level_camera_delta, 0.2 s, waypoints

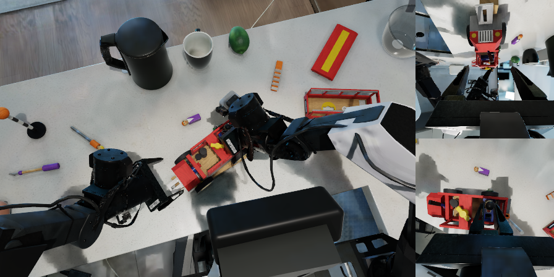R 55 678 207, -38 85 36, 77 7 64, 17. L -89 656 88, 57 73 38, -55 -1 83, 85. Camera 816, 0 96 27, 100 0 0

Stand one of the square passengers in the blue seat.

R502504501499500499483 L500500500500500500499
